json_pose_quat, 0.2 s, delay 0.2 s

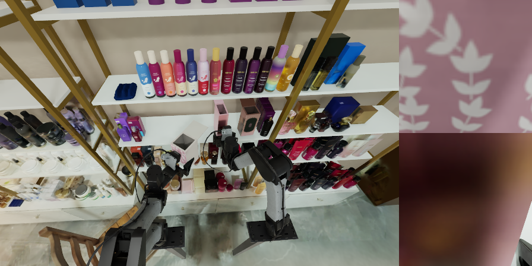R 500 -87 24, 99 9 -11, 9 -100 2, 84. L 297 127 102, 77 -63 -2, -63 -77 2, 83. Camera -124 72 735, 66 -3 -75, -6 -100 -2
{"right": {"position": [0.500, -0.087, 0.024], "rotation": [0.025, -0.745, -0.040, -0.666], "gripper": 0.084}, "left": {"position": [0.297, 0.127, 0.102], "rotation": [0.242, 0.673, -0.234, 0.658], "gripper": 0.083}}

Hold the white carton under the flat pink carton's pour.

{"right": {"position": [0.436, -0.093, 0.062], "rotation": [0.031, -0.714, -0.037, -0.698], "gripper": 0.086}, "left": {"position": [0.297, 0.127, 0.101], "rotation": [0.241, 0.673, -0.235, 0.658], "gripper": 0.069}}
